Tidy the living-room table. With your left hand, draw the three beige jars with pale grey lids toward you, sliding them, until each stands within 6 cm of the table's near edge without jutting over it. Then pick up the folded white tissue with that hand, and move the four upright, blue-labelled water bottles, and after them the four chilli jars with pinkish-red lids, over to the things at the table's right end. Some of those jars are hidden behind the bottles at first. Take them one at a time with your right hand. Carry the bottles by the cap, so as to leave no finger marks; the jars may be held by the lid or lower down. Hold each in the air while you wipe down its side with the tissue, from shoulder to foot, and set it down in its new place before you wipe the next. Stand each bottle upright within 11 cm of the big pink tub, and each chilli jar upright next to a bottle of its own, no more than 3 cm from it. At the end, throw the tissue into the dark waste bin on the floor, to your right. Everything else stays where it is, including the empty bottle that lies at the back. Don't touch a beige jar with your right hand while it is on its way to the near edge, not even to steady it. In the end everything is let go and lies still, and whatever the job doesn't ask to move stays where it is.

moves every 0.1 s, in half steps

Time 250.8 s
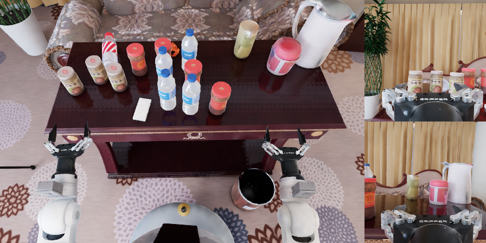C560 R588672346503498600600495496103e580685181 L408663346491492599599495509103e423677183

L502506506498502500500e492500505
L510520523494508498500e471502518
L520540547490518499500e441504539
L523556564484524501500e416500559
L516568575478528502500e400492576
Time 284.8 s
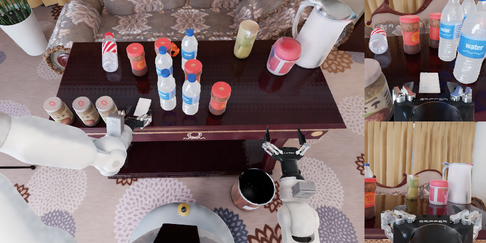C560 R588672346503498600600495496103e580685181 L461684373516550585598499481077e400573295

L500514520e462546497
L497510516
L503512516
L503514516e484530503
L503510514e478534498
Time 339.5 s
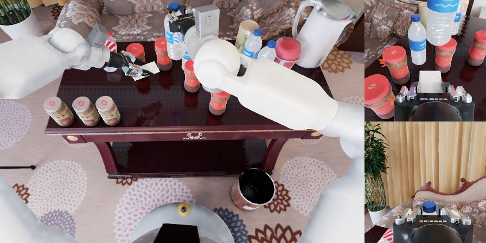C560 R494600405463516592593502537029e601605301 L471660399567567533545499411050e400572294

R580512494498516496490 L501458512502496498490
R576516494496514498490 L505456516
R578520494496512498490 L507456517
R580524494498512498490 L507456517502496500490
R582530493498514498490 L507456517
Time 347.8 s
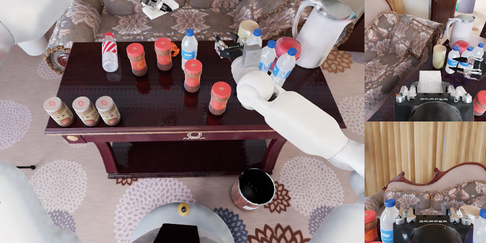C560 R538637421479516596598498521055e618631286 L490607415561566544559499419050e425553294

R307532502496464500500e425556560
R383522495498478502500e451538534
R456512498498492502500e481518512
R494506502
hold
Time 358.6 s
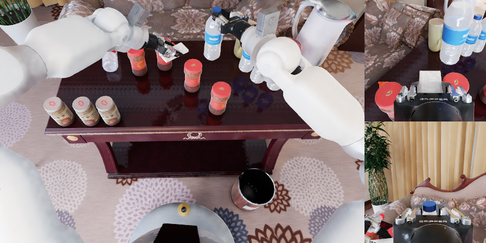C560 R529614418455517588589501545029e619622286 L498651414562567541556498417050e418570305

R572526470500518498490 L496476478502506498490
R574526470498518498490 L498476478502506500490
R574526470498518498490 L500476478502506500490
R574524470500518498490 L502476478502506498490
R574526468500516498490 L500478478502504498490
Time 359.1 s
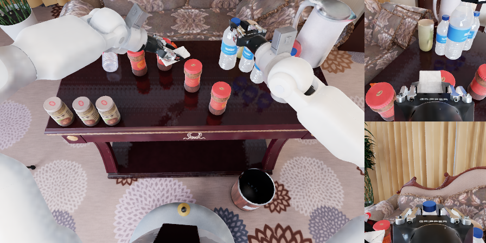C560 R542617410466516593594502534029e626624276 L500649408565567537551498414050e416568302

R573528466498516498490 L502476478504504500490
R575526466498518498490 L504476478504506500490
R573524466498518498490 L502478480502506498490
R573526466498518498490 L500478478502506498490
R573526466500518498490 L500476478502506500490
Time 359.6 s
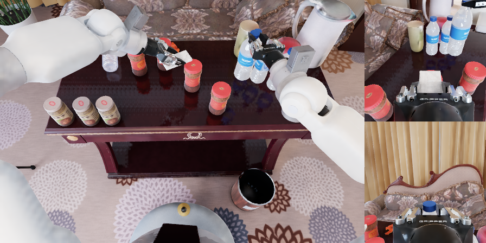C560 R559621400479516596598503520029e633624262 L502646399567567532545498411050e413565298

R573526466500518498490 L504476478502506500490
R573526466498518498490 L502476480502504498490
R575526466498518498490 L502478478502506498490
R576524468498518498490 L504476478504506498490
R578526470498518498490 L504476478504506498490
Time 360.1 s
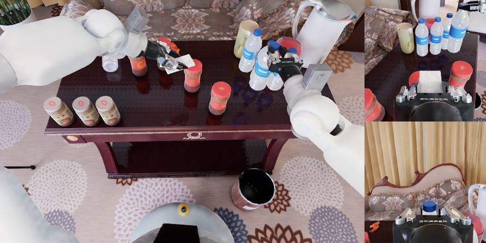C560 R574625391492516598600505507029e637623250 L504644391569566528539498408050e411562295

R578526472498520498490 L504478478502506500490
R580530473498520498490 L504476478502506500490
R578532478498520498490 L504476478502506498490
R585532481496520496490 L504476478502506498490
R585532487496520496490 L504476478502506498490
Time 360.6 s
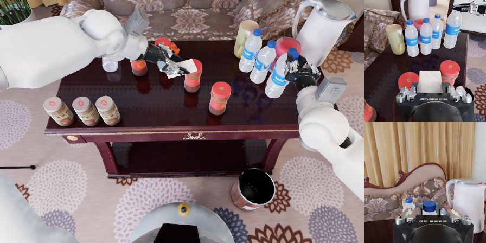C560 R591629386506517598600506493029e639622241 L506641384571567523532498405050e410560292

R588530491498522498490 L506474477504506498490
R587532503498522498490 L504476478504506498490
R587532511498524498490 L506476475502506498490
R582532525498524498490 L506476477502506498490
R571532534496520498490 L506476477502506500490
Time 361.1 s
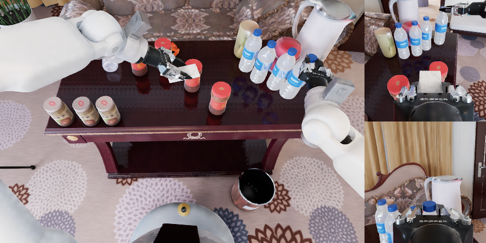C560 R607634389523517596597508476029e638622242 L508639376572567518526498403050e408559290

R550524520496514496490 L503480490
R544520523498512496490 L501480492504502498490
R541522531498512496490 L501482490
R540522529498512496490 L503480490502502498490
R533518515498510496490 L502482496
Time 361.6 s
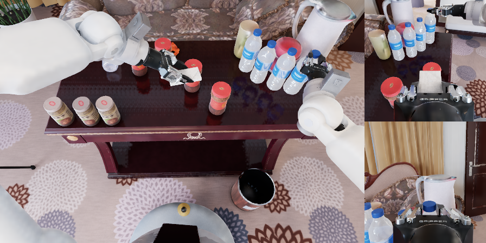C560 R614636396530517594595508469029e637625249 L509638372573567516523498403050e407557288

R527524506498506496490 L500482498502502498490
R522530504498504496490 L500482498
R520532502496506496490 L500482500
R518528501496504496490 L500482500504500500490
R518524501 L500484502
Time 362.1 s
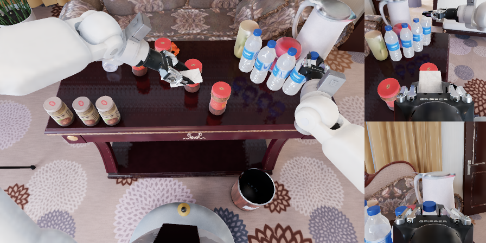C560 R615640398531518594594508468029e636626251 L510637370573567515521498402050e407557287

R522524500498506496490 L500484502502500498490
R522526500498506496490 L500484500
R516524499 L498484502
R518518497 L498484504
R516512497 L498486506
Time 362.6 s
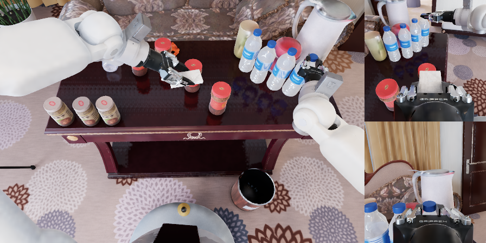C560 R615643399532518593594508466029e636626252 L510636368573567514521498402050e407557286

R516510497 L499486508
R516510497 L499486508
R512508497 L498488506
R510506497 L498492504
R506504498 L498496504
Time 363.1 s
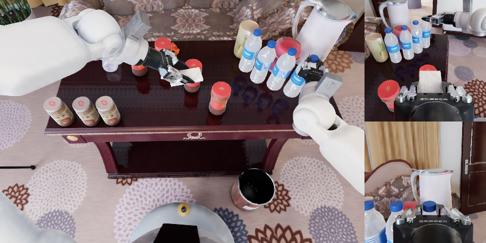C560 R617644399533518593594506465029e636626252 L510635369574566515521499402050e406556286

R504502498
hold
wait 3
R500502500500500500521
R500502500500500500521
R500502500500500500517
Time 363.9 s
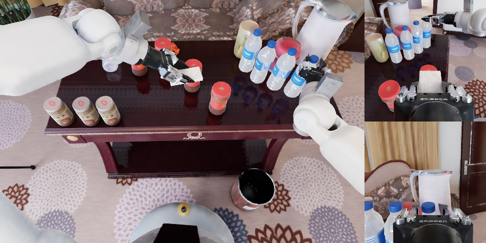C560 R617644398533517593594506465046e636626252 L510635369574566515521499402050e406556286

R500504500500500500505
hold
R500504500
hold
R495482486
R490460471
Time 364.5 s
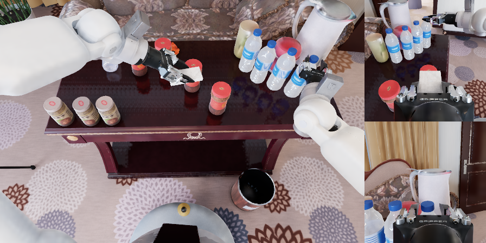C560 R617643396534518592593505465048e637626251 L510635369574566515521499402050e406556286

R488452475502500500524
R489464485502498500524
R491478489500498500532
R495478490500500500520
R496484496502500502512
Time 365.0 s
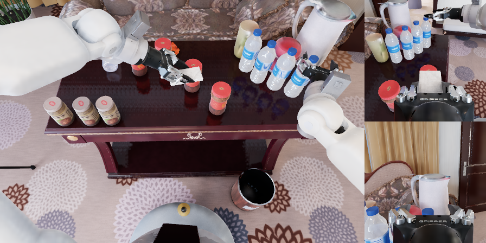C560 R615636393534518592593506465086e637624248 L510635369574566515521499402050e406556286

R498490500
R498496500
R498496500
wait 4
R474504498498496498500e500498504
R409518493496482498500e497494512
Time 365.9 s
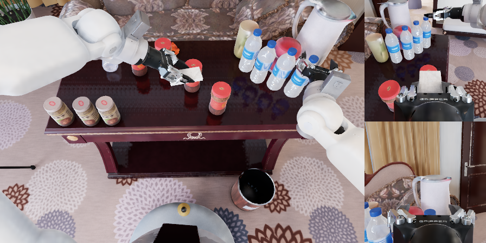C560 R611636392531518593594506468088e637623249 L510635369574566515521499402050e406556286

R326540482492466497500e496490524
R266558457488454497500e493484535
R243566424484446495500e491476537
R257566397483446493500e491472535
R290562385484452495500e491470533
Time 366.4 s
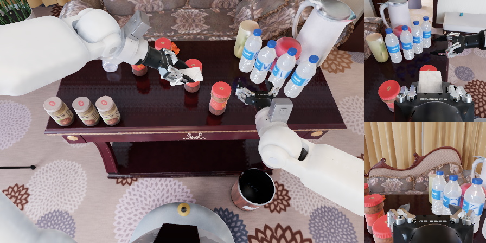C560 R555651375492529595600501508088e636619256 L510635369574566515521499402050e406556286

R341554392486462495500e492474527
R406532427492476497500e495482516
R463514469496490498500e498492506
R491502493
hold
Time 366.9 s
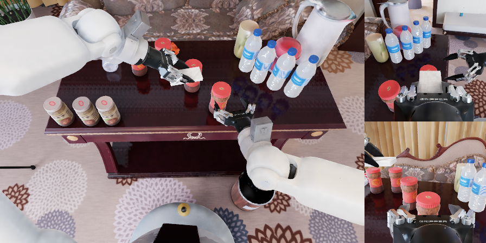C560 R539656363480535591598500522088e634615259 L510635369574566515521499402050e406556286

hold
hold
R493508519
R489514539
R494518545
R497518538
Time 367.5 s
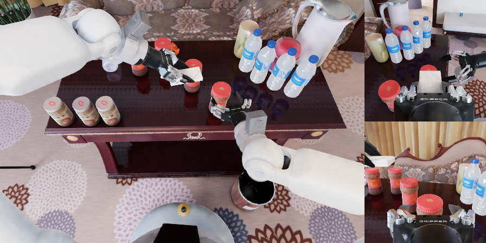C560 R537658369479535591597500522088e632616264 L510635369574566515521499402050e406556286

R496516530
R497510518
R499510514
R497510516
R497510516
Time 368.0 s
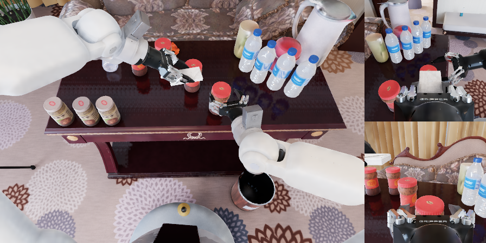C560 R536660374479535591597500522088e631616268 L510635369574566515521499402050e406556286

R497508514
R499508514
R499508514
R499508512
R498506506500500500460
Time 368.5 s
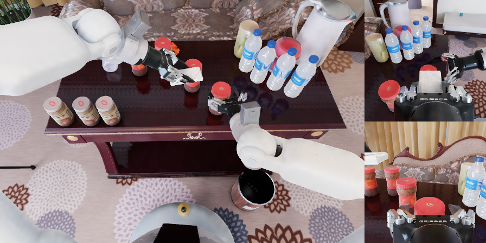C560 R536661377479535591598500522082e630616270 L510635369574566515521499402050e406556286

R500506502500500500460
R500504500500500500460
R500506500500500500460
R500506500500500500460
R500506500500500500460
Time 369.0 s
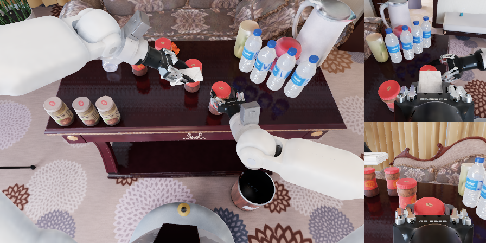C560 R536661378479534592598500522065e629616271 L510635369574566515521499402050e406556286

R500504498
R500504498
R500504498
R500504498
R500504498
R500504498
R500504498
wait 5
R500486500
R500468500
R500438500
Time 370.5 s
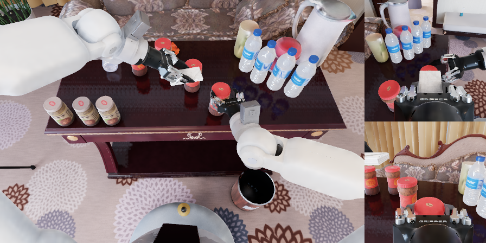C560 R535660376479537590597500523065e630615270 L510635369574566515521499402050e406556286

R502410506
R501384512508500501490
R501380514510502501490
R501390512510502501490
R499406510508500501490
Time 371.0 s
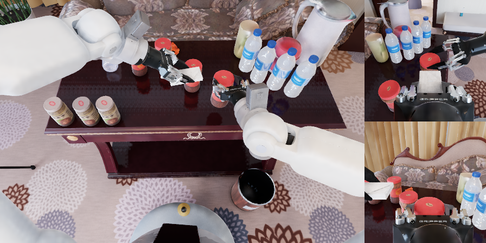C560 R535643376479539590597500523065e630610269 L510635369574566515521499402050e406556286

R501432510508500503490
R503454510510500503490
R503470508508500501490
R503472508506502502490
R502472506506502502490
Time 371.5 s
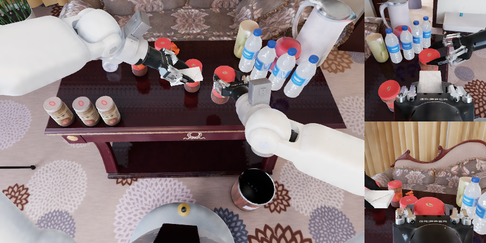C560 R535640377479537590597500523065e630609268 L510635369574566515521499402050e406556286

R500472506506502502490
R502476506
R500484504
R500490502
R500494500
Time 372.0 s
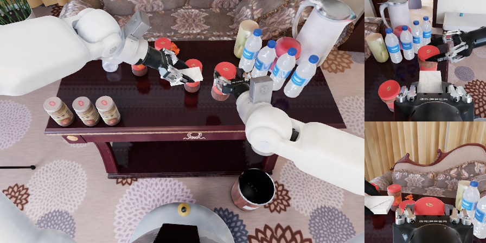C560 R536637377480535591598500522065e630608268 L510635369574566515521499402050e407557286

hold
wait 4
L520516502500502500490
L539530507
L549532506
L549522508
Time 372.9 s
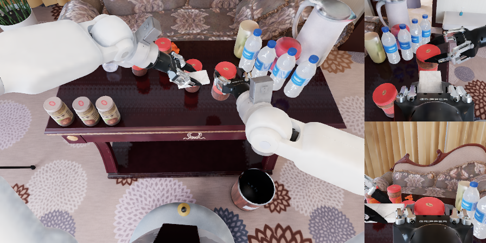C560 R536636377480535591598500522065e630608268 L517640371574566514521498402050e411558291

L543510509
L537504507
L521516506
L510532503
R494502498 L506554500
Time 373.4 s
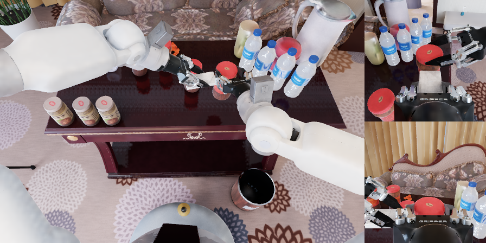C560 R537636378481535592598500521065e630608268 L522645373574566515521499402050e415560295

R494502498 L506566496
R494500498 L507568491
R496500498 L507556493
R496500498 L507546493
L507526493
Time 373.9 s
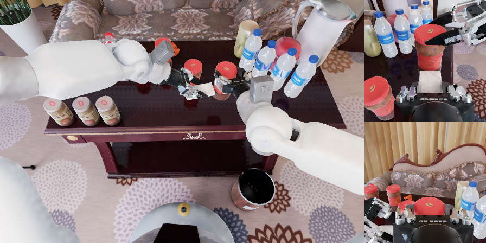C560 R536636378480535592598500521065e630608268 L522658373574566515521499402050e416565300

L507520493
L508520495
L508524495
L508520495
L508516495
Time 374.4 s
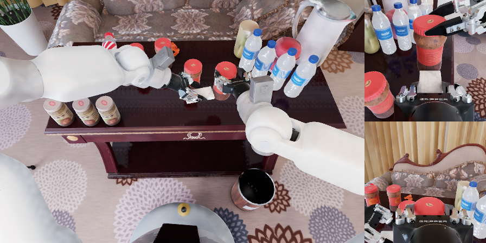C560 R536636378480535592598500521065e630608268 L522663373574566515521498402050e417567302

L508514497
L508514497
L508514497
L508508495
L508502495
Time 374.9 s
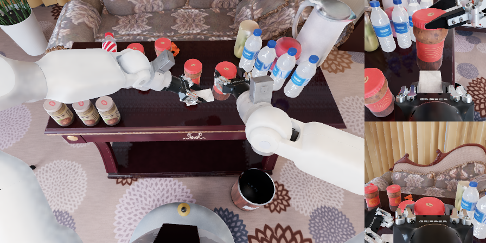C560 R536636378480535592598500521065e630608269 L522666373574566515521498402050e417568303

L508500495
L508500495
L508500495
L508500495
L508500495
L508500495
L508500495
L508500495
L508500495
L508500495
L508500495
R506508520500504500490 L492486495
R513516541500508500490 L477474492
R527526558500514500490 L468462499
R541532565498518498490 L458464507502498502490
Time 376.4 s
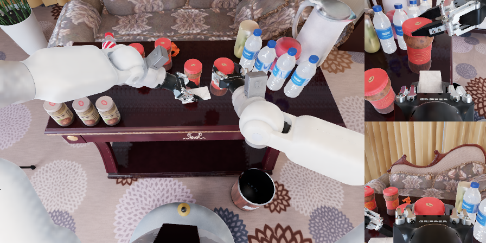C560 R536638385483534592598501518065e627609274 L518661372574566515521499402050e413566299

R544532567498518498490 L457464517502494502490
R544530569500520498490 L460464521
R544530569500520498490 L460466525500494500490
R542532567498518498490 L457466534500492500490
R546530567498520498490 L458464531500494500490
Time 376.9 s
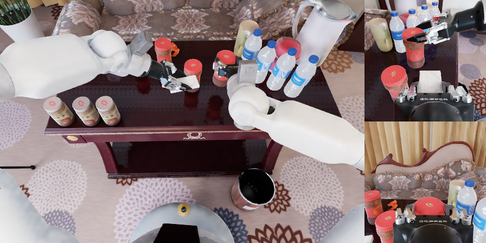C560 R540645401494534594600501506065e620610284 L507652378573566518525498403050e409564295

R547530566500520498490 L459464533502492502490
R545530565500518496490 L458464531502492500490
R547532564498520496490 L460464529500494500490
R545530565500520498490 L456466532500492500490
R545530565500518498490 L461462533502492500490
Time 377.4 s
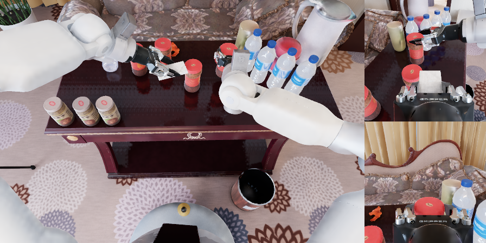C560 R545650417505534594600501494065e612612294 L497643385571566523531499405050e406562291

R539522539498514498490 L476478520
R537516535498512498490 L479480518
R535518539500514498490 L475480516500496500490
R535518539500514498490 L472478520
R532514524500510498490 L483486511
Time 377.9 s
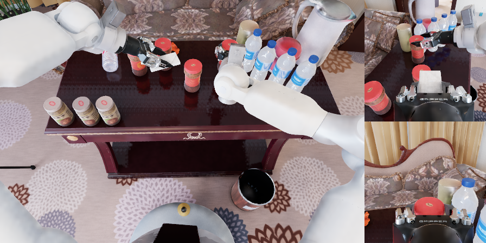C560 R548654426512534593599501487065e606614299 L491638389571566525534499406050e405562290

R531518512500508498490 L487490511
R527524506500506496490 L485490509500498500490
R522528504498504496490 L485490511
R522524504 L489492509500496502490
R524520504500506498490 L489492509
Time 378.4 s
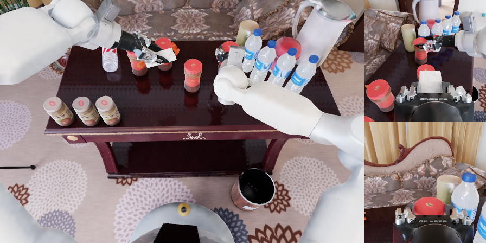C560 R549658427513535593599501486065e605616300 L488636392570566526536499407050e405561290

R524520504500506498490 L491490507
R524522502500506498490 L491492507
R524516504500506496490 L493492507
R522512502498504496490 L496496502
R524506500
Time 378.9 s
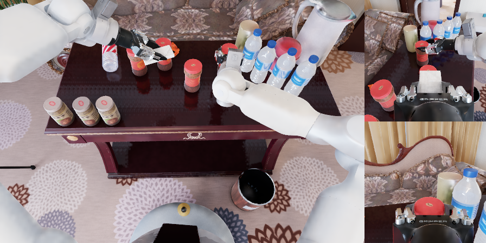C560 R549661427513534593599501486065e604617300 L487634393570566527536499407050e405561290

R526504500
R526504502
R524504502
R520504500
R514504499
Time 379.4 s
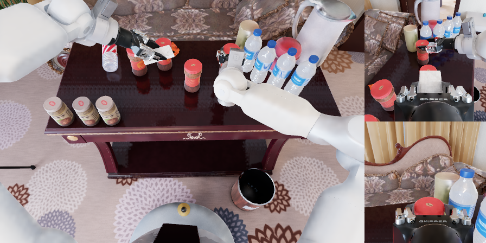C560 R551661428515535593599500484065e605617300 L486634393570566527536499407050e405561290

R508504499
R504504500
R502504500
R502504500
hold
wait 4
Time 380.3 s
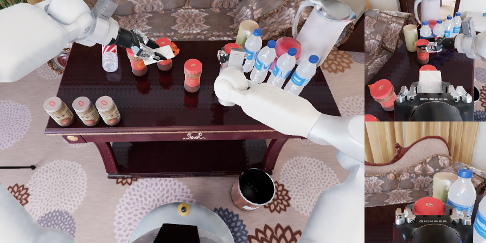C560 R552661428515534593599500484065e605617300 L487634393570566527536499407050e405561290

R500502498500500500514
R500502498500500500512
R500502498500500500510
hold
hold
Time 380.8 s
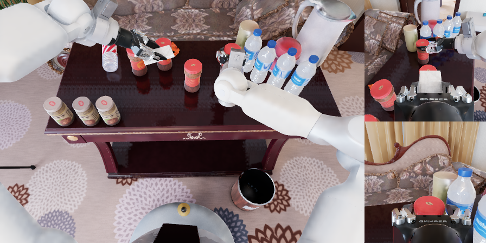C560 R552661427516535592599499484076e605617299 L487634393570566527536499407050e405561290

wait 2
R497470488
R494444476
R490424473502500502512
R490424471502500500512
R493454483500498500508
